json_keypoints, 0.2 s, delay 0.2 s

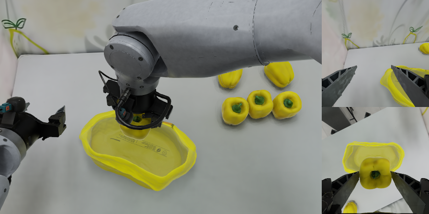R 361 89 199, -8 10 -99, 45 89 5, 67. L 398 295 195, 77 -14 -62, -16 -99 2, 83. Camera 86 51 833, 43 -2 -90, -5 -100 0
{"right": {"points": [370.4, 77.0, 318.2, 341.0, 50.5, 196.9, 380.2, 127.9, 201.6]}, "left": {"points": [305.0, 312.4, 269.2, 389.6, 244.7, 196.4, 406.3, 345.9, 194.0]}}

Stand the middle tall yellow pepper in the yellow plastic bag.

{"right": {"points": [367.1, 81.6, 308.5, 341.7, 64.8, 187.8, 370.5, 124.4, 191.6]}, "left": {"points": [305.1, 312.4, 269.3, 389.7, 244.7, 196.5, 406.4, 345.9, 194.1]}}
